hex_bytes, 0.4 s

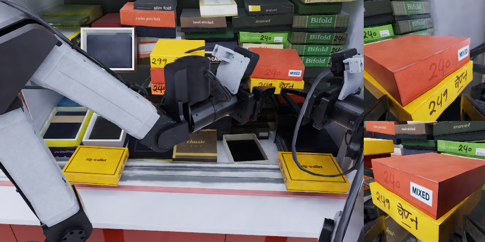R 236 247 525, -59 -5 81, 81 -6 59, 70. L 154 245 537, 79 -6 61, 62 9 -78, 65. Camera 504, 0 53 85, 100 0 0

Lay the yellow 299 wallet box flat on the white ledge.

8DA6236FD79D8177E946D8C68C95B57FD8087E655E
